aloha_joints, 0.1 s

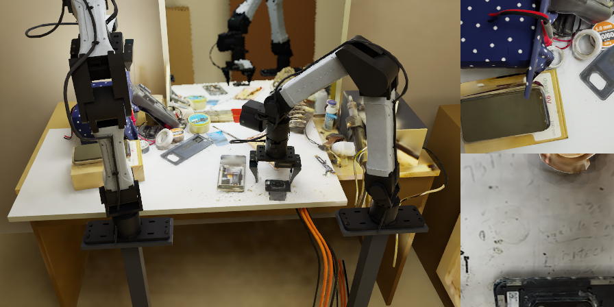R joints 54 103 59 -46 0 61, 177 -67 19, 1 1 -100, -12 -99 -1, 90. L joints 13 77 99 -85 6 11, 274 353 321, 47 -1 -88, 0 -100 1, 98. Camera -772 121 788, 81 -6 -58, -7 -100 0
[0.220, 1.345, 1.733, -1.480, 0.111, 0.198, 1.00, 0.934, 1.803, 1.036, -0.797, 0.000, 1.062, 0.92]

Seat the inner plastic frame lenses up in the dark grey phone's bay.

[0.220, 1.345, 1.733, -1.480, 0.111, 0.198, 1.00, 0.929, 1.801, 0.997, -0.793, -0.004, 1.057, 0.91]
